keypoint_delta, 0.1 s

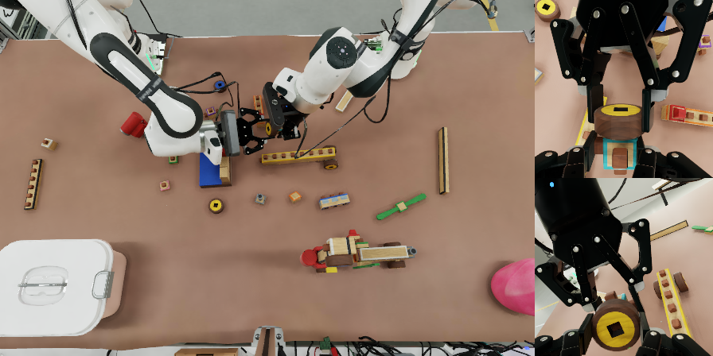R -7 753 446, 90 32 30, 11 50 -86, 52. L 21 764 450, -34 94 5, -25 -14 96, 43. Camera 933, -2 94 35, 100 2 0

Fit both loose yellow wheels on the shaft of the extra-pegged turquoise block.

R501500499503517468496477535 L499498496509506461489494539
